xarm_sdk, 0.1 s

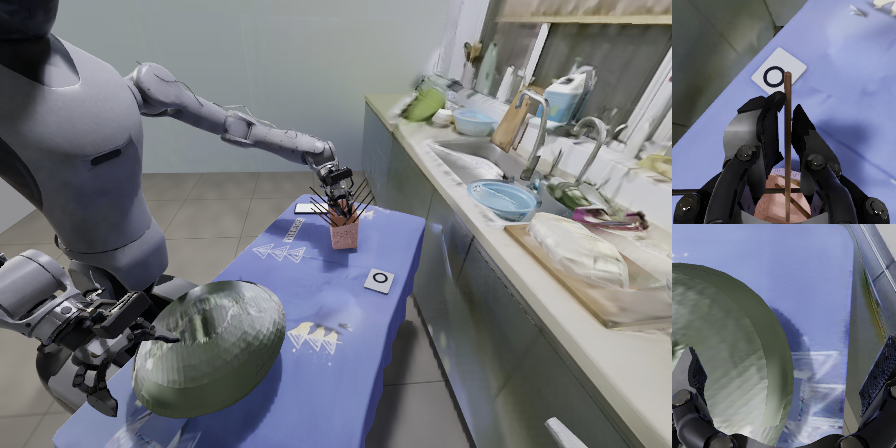R 451 -254 223, 79 9 -61, 13 -99 3, 121. L 553 377 191, 65 -55 -52, -73 -64 -23, 4. Camera 829 -367 706, -32 76 -57, 92 39 0
right.set_servo_cartesian([451.4, -254.1, 223.1, 177.5, -52.7, 9.6])
right.set_gripper_position(850)
left.set_servo_cartesian([552.7, 376.5, 191.3, -156.0, -55.1, -68.6])
left.set_gripper_position(31)

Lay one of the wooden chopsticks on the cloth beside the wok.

left.set_servo_cartesian([557.8, 363.3, 225.6, -155.5, -55.1, -69.2])
left.set_gripper_position(0)
